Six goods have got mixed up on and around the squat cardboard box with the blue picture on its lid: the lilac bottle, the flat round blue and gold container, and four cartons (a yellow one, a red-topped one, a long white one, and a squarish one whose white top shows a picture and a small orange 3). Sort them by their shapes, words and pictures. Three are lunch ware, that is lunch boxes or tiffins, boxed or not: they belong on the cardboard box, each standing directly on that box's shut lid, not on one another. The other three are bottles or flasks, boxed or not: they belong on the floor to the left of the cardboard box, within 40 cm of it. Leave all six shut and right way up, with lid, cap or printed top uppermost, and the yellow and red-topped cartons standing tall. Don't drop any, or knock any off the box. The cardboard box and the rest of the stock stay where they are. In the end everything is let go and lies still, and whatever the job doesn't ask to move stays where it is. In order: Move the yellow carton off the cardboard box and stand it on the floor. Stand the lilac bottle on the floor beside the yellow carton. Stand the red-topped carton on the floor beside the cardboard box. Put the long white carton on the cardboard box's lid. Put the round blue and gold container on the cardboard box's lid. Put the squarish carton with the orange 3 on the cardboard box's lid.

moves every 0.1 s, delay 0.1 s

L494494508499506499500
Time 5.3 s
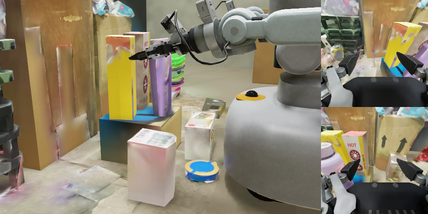C516 R516527578405527516517500599093e677503552 L484530482416529546547498588093e622504403

L487488516498512498500
L475476525497520498500
L471471533496526497500e408511464
L467468534495528500500e393501464
L469472537495529501500
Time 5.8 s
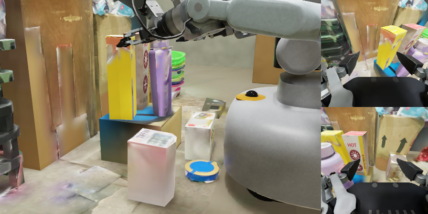C516 R516527578405527516517500599093e677503552 L475520497441536572577499563093e592506394

L472478539495529502500
L473481539495528503500
L481489540491528501500e403468507
L488495538486526500500e408463517
L496502534483523498500
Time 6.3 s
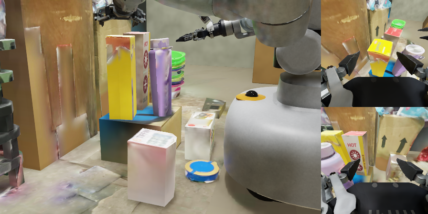C516 R516527578405527516517500599093e677503552 L467511519485547587599505514093e544497394

L501506532481520496500
L503506526484514497500
L501504519489510498500
L500504508494505498500e481484511
L498502502e492490501
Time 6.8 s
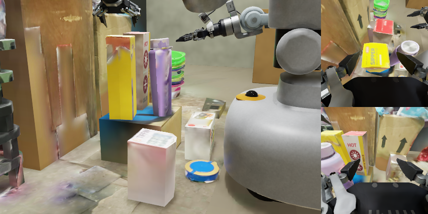C516 R516527578405527516517500599093e677503552 L468513531508567574599501489093e519485406

L498502498
hold
hold
hold
L499505504
L498510508500499500500
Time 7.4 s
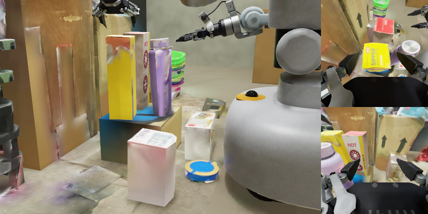C516 R516527578405527516517500599093e677503552 L468514530507567574599500490093e518484407

L499517509
L500522506
L500525502e503502497
L501525500e503500496
L501523498
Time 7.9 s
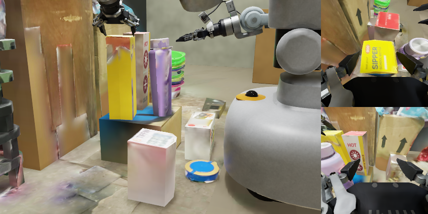C516 R516527578405527516517500599093e677503552 L468523533507567574599501490093e518486408

L500521499
L500513500500499500471
L501506500500499500471
L501501500500500500477
L501501500500500500481
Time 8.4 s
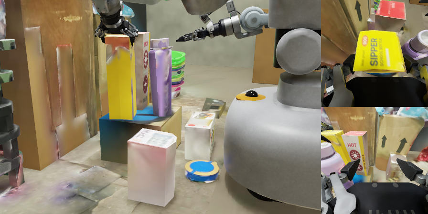C516 R516527578405527516517500599093e677503552 L467529533506567574600500491084e519486408

L501501500500500500481
L501501500500500500481
L501492499
L500483497
L498476497e493484493
L496472499e492482493
L498484499
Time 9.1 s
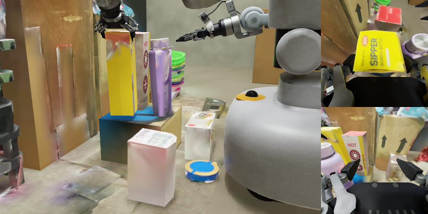C516 R516527578405527516517500599093e677503552 L467522531506567574600500492084e518484406

L500493501
L500497501
L500496501
L500496501
L500496501
L499497501
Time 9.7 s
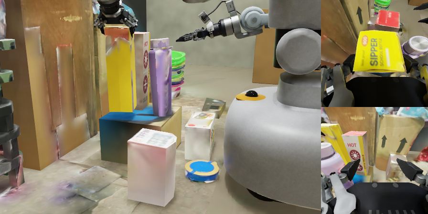C516 R516527578405527516517500599093e677503552 L467521531506567574600500491084e518482405

L499498501
hold
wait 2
L493499489
L487499478499499500490
L475500460498496500490
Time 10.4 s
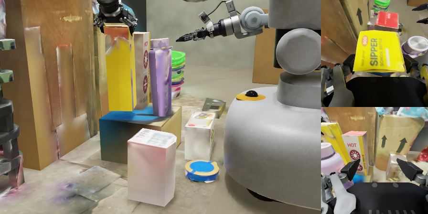C516 R516527578405527516517500599093e677503552 L465520528506567574600500491084e518480403

L470500452498496501490
L467509447498495500490
L467516448498494500490
L470531452499493499490
L472541457501493499490
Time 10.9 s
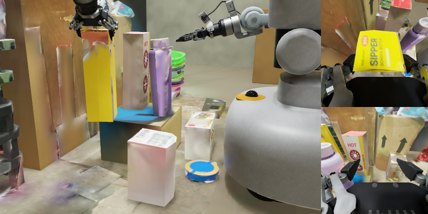C516 R516527578405527516517500599093e677503552 L450525504499568573600502499084e522477395

L475549460501492498490
L475550460501491498490
L474546459500491499490
L473544458500491499490
L472540457500492500490
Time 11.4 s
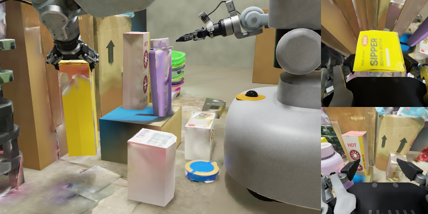C516 R516527578405527516517500599093e677503552 L435549483489566574599501514084e525481395

L472539454499491500490
L481541467499493499490
L491543482499496499490
L499536494
L501528495
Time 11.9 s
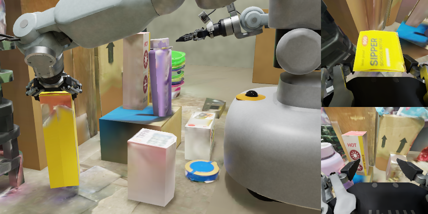C516 R516527578405527516517500599093e677503552 L428566472483566573598501522084e524485400

L501515496499500500514
L501508498499500500509
L501504499499500500507
L502504499
L502504499
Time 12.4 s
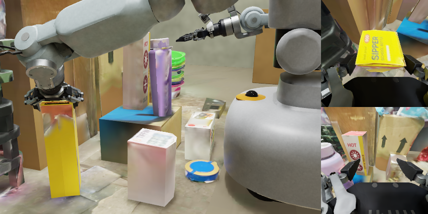C516 R516527578405527516517500599093e677503552 L428568472483566573598501522092e523486402

L503504499
L502504499
L502503499
L501502499
L501502500
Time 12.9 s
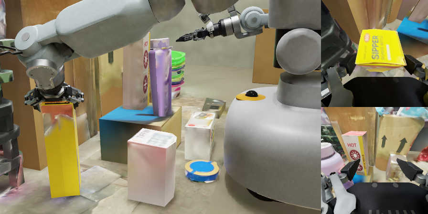C516 R516527578405527516517500599093e677503552 L428568472483567572598501522092e524485401

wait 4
L501490497
L501480494
L500467491
L501460492
L515471499
L527484505
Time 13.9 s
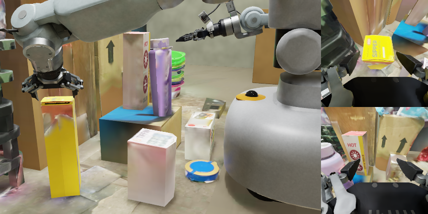C516 R516527578405527516517500599093e677503552 L430556467482567572597501523092e527482393

L534498509
L529500510
L516505507
L506508504
L500507501
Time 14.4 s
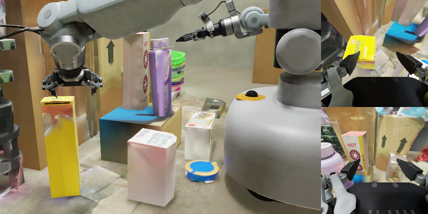C516 R516527578405527516517500599093e677503552 L441559470483567572598501522092e534481386

L500508500
L499504499
hold
hold
hold
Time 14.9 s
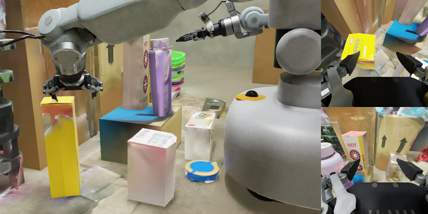C516 R516527578405527516517500599093e677503552 L441560470483567572598501522092e534482387

hold
L500501500
L500503500
L500503500
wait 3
L501489501
L501477501
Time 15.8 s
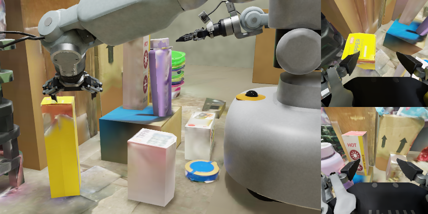C516 R516527578405527516517500599093e677503552 L442559470483568572598501522092e535481385

L511469515503500500500
L521469530506499500500
L535482543508499499500
L541490547509498498500
L545492547509498499500
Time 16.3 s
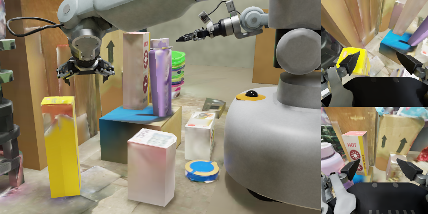C516 R516527578405527516517500599093e677503552 L452550484481560577597497526092e541480381

L546489545510497501500
L548486542511497502500e528510491
L550485540511497502500e529511493
L551481538511497503500
L553479535510497503500
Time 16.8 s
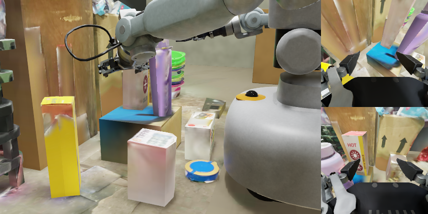C516 R516527578405527516517500599093e677503552 L475546504472546585594496533092e553484376

L556477530508497503500
L557476526507498504500
L556475521506499505500
L554477518505499504500
L543481514503499503500e519499495
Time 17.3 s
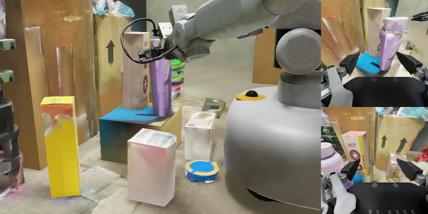C516 R516527578405527516517500599093e677503552 L501536515464534587592500538092e564484372

L533485510503500502500e516501497
L516490506
L505495502
L500497501
L500498500
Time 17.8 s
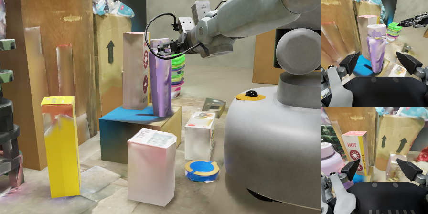C516 R516527578405527516517500599093e677503552 L510533518464531588592500538092e569484371

L500498500
L500498500
L499498500
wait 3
L496504511
L491508522
L488511529
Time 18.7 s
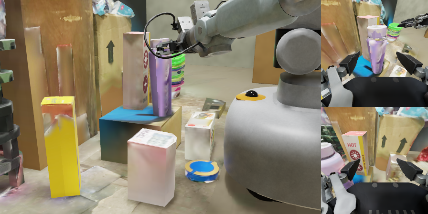C516 R516527578405527516517500599093e677503552 L508533522464530588593501538092e568488375

L486514531
L487513530
L488512528
L490511525
L491511523
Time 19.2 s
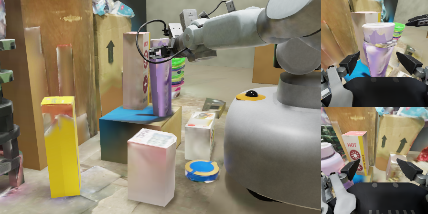C516 R516527578405527516517500599093e677503552 L501539538464530588592501538092e565502388

L495508512499500500466
L498504504499500500466
L500502500500500500473
L500502500500500500478
L500502500500500500478
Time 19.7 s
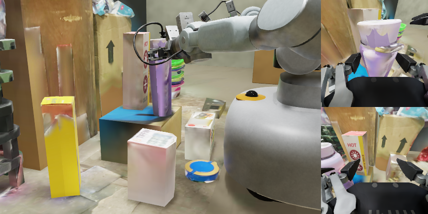C516 R516527578405527516517500599093e677503552 L500540540464530588592501538080e564505391

L500502500499500500478
L502494497
L503485494
L504478493
L504473496e505495493
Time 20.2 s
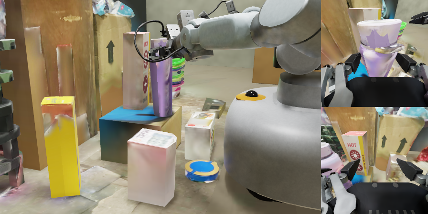C516 R516527578405527516517500599093e677503552 L501536537463533587592502538080e564504389

L503481499e505499497
L501489501
L500494501
L501494501
L501494502
L500494502
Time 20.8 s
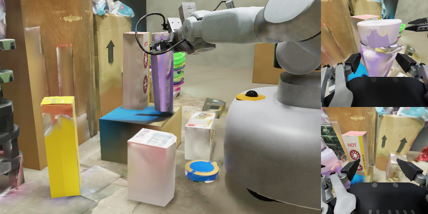C516 R516527578405527516517500599093e677503552 L502534537464532587592501538080e565503388

L499495501
L500496501
L500497501
hold
hold
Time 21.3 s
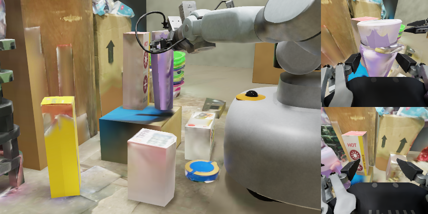C516 R516527578405527516517500599093e677503552 L502532537464531588592501538080e565502387

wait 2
L492499491501498501490
L485498481501497502490
L474500467501495503490
L467500459501493504490
L463503453500492504490
L463504451501493504490
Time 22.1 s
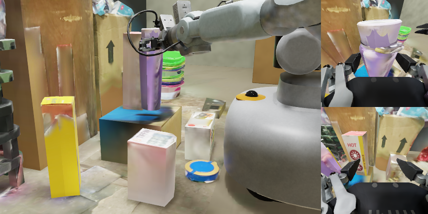C516 R516527578405527516517500599093e677503552 L487529519453524585588506547080e568495380

L465511450500494503490
L467518448499494501490e509486487
L470525448498494500490e510489490
L472529448497495499490
L474534449497496498490
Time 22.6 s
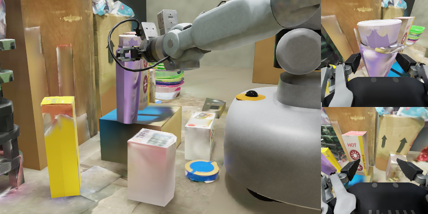C516 R516527578405527516517500599093e677503552 L474537497446524581584507554080e570488374

L475536449498496498490
L476540451498497497490
L477542451498498496490
L476542452498499496490
L477544453498499496490
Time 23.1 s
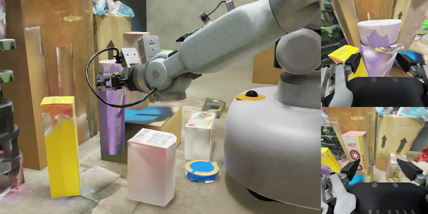C516 R516527578405527516517500599093e677503552 L462556473446528579583504555080e568489375

L477545454499498496490e494519515
L478545455499498496490e492521518
L485543469499498497490
L491541481
L499534494
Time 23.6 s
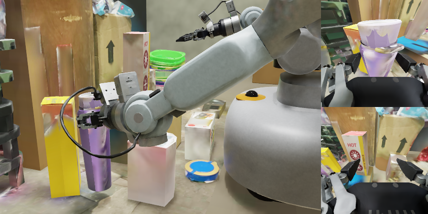C516 R516527578405527516517500599093e677503552 L455575460446530579583501556080e564497382

L501527495
L499514496499499500514
L500508497499500499512
L501505498499500499510
L502506498499500499505
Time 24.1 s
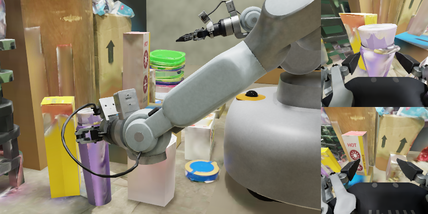C516 R516527578405527516517500599093e677503552 L454578459445529578582501557091e563500386

L504507498
L504507498
L504507498
L503506498
L503504499
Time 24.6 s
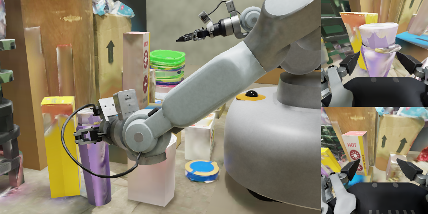C516 R516527578405527516517500599093e677503552 L454579459446530578582501557091e563500386

L502502500
hold
hold
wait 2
L505496490
L511493480
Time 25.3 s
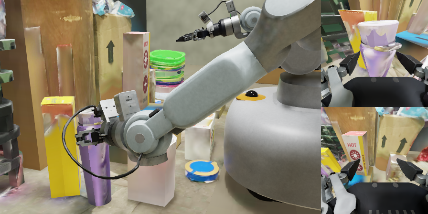C516 R516527578405527516517500599093e677503552 L457579457446531578583501556091e565497383

L518488467
L523483463
L533478483500502503500
L541473506501503505500e530479480
L546470529503506506500e531485486
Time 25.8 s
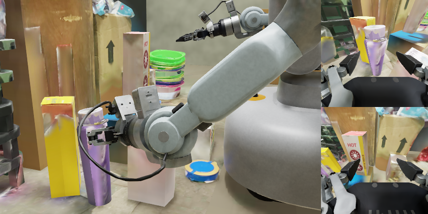C516 R516527578405527516517500599093e677503552 L473570449447529580584504554091e573488374

L544469538503507506500
L530466547502509505500
L521465552501512503500
L503466556500514501500e488504503
L492469557499515498500e478514511
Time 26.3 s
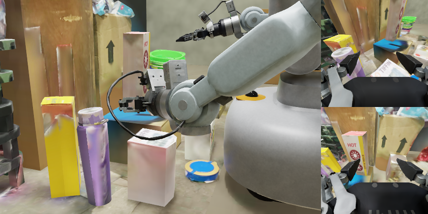C516 R516527578405527516517500599093e677503552 L485558470461527588592507539091e575485372

L481466557499515498500
L480469557499516498500
L482471557499516498500
L483473555498515498500
L485473556498515498500
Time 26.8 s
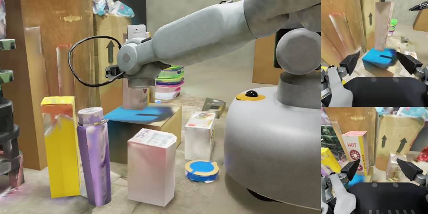C516 R516527578405527516517500599093e677503552 L477544499489531594599502511091e557494383

L487474557498515498500
L490475557498515499500
L492475557498514500500
L496477555498514501500
L498478554498514501500
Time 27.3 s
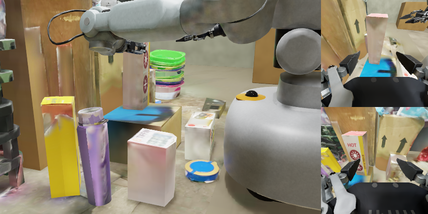C516 R516527578405527516517500599093e677503552 L474531529516535592599500483091e535498404

L498483542498510501500
L498488531498507501500
L498497513498503500500
L498498504
L498501498
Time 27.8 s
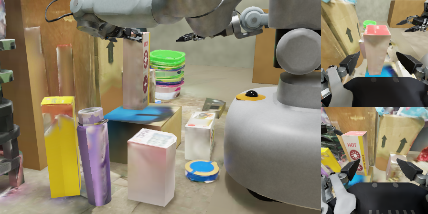C516 R516527578405527516517500599093e677503552 L474526543526537589596501472091e523497418

L499501499
L499501499
L499501498
L499501499
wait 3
L502503510
L505507519
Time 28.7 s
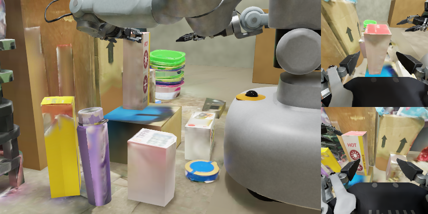C516 R516527578405527516517500599093e677503552 L474527543525538589596501473091e523498419

L509509527
L508510529
L507510528501499500500
L507509526
L507510523
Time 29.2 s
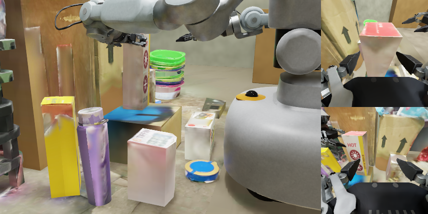C516 R516527578405527516517500599093e677503552 L478532558524537590596501474091e523500427

L507509522
L504504512500500500465
L501499504500500500465
L499498500500500500472
L499498500500500501481
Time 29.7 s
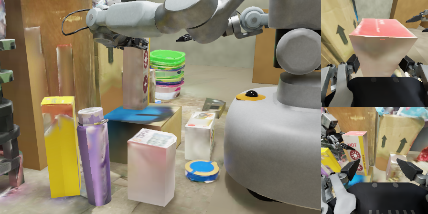C516 R516527578405527516517500599093e677503552 L480534562525537589596500473076e523502431

L499498501500500501482
L499499501500500500482
L499499500500500500482
L498490498
L498482497
L498476496
L499472498
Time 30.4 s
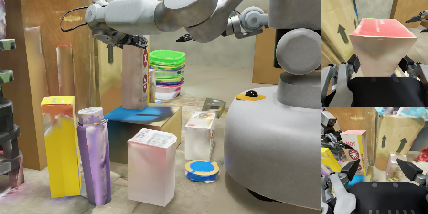C516 R516527578405527516517500599093e677503552 L479531560524539589597500474075e523501429

L500480500
L500489501
L501494502
L501494502
L501494501
L501494501
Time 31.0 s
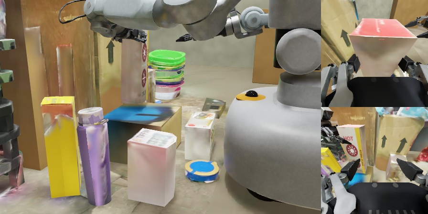C516 R516527578405527516517500599093e677503552 L479528560524539589596500474075e522500428

L500495501
L500497501
L500497501
hold
hold
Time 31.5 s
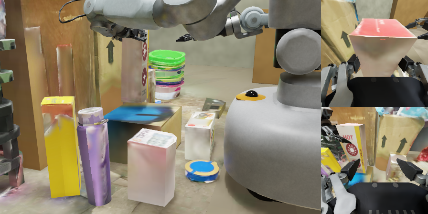C516 R516527578405527516517500599093e677503552 L479526560524538589596500473075e523500427

hold
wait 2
L497499493502495502490
L494497486503490503490
L491497474504483504490
L489494468505478506490
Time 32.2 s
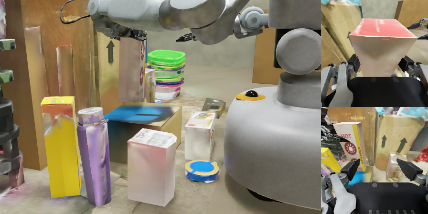C516 R516527578405527516517500599093e677503552 L475525555509535593599505489075e530503419

L488494461505476506490
L487492459505476506490
L482493455503476505490
L479494452501475503490
L475496449500475502490
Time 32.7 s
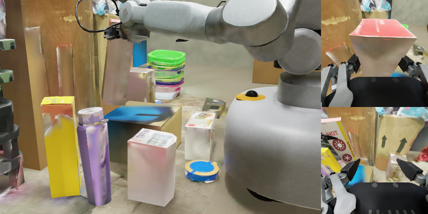C516 R516527578405527516517500599093e677503552 L463523532462528588593514535075e553508402

L474498449499476501490e538506489
L473509450499475499490e536510499
L473517453499475499490
L480536464500477496490
L483547473501478495490
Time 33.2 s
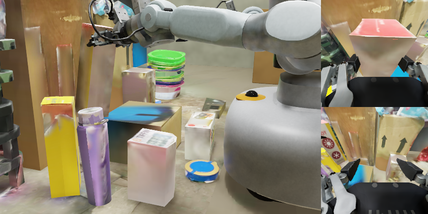C516 R516527578405527516517500599093e677503552 L449529508428530562568512573075e569513401

L490559485502482494490
L494564492502485493490
L496566496502487493490
L497565496501488494490
L499556497500493496490
